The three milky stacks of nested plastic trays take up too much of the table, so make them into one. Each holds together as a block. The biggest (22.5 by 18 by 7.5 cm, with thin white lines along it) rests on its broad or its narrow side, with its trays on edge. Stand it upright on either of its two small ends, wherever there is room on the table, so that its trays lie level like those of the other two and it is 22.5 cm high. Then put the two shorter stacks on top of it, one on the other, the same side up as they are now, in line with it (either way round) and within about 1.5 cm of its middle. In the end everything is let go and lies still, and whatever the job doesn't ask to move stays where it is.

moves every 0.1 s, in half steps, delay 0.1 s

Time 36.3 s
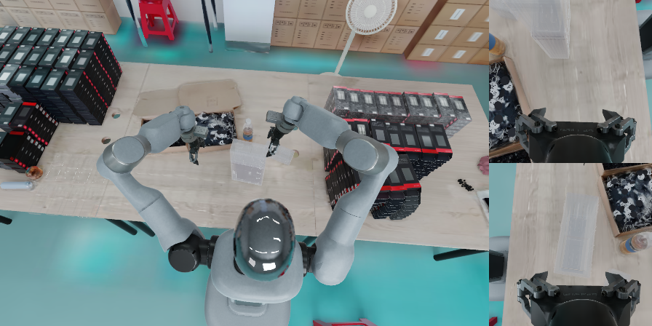C562 R527762407471596503508500600100e589654334 L446786409512599498477501403102e404667339

R559528520501490510500
R559534520500492506500
R555544527499502504500
R545552531501510504500e532546519
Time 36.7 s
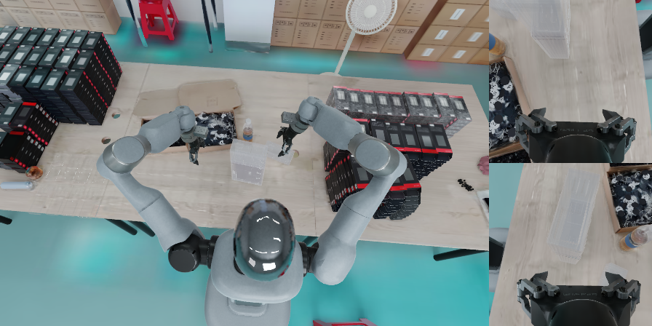C562 R539767411466594501500499600100e599662335 L446786409512599498477501403102e404667339

R542558531501512504500e532550519
R534558531499512504500
R532558535500514503500
R534560534500516503500
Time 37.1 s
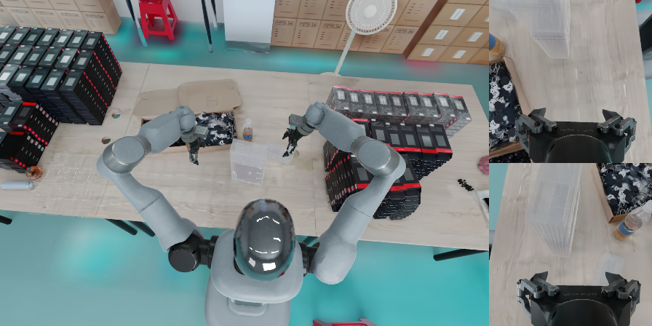C562 R547779417464593504508499600100e604670339 L446786409512599498477501403102e404667339

R521536518500510503500
R521536521500510503500
R525546531500514503500
R535562533500516503500e518554516
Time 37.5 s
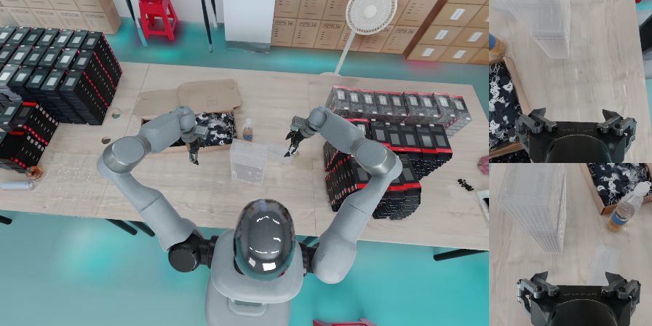C562 R552787422463593507516499599100e606676341 L446786409512599498477501403102e404667339

R523538520500510500500e516538507
R520536520500510503500
R520542531501514504500
R535562533500518503500
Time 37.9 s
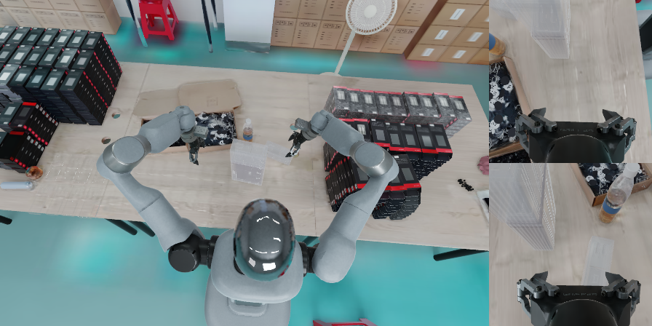C562 R556797427462592510524499597100e608684344 L446786409512599498477501403102e404667339

R523538520500510500500
R523536523501510501500
R525542531500512503500
R530552527500514503500
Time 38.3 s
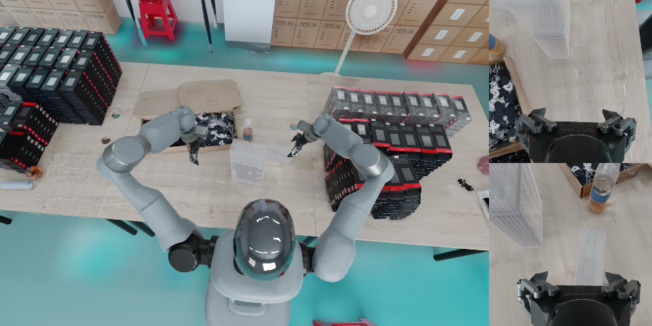C562 R562807432462591514534499594100e609692346 L446786409512599498477501403102e404667339

R520538523501510501500e504540507
R513528518500508503500
R513524518500508503500
R515522516500506500500
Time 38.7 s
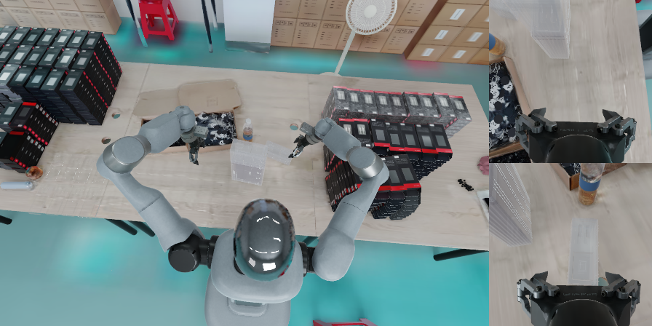C562 R565814435462591516539500592100e609699348 L446786409512599498477501403102e404667339

R510516513500504500500
R506512511501504501500
R504512510
R504510510501504501500
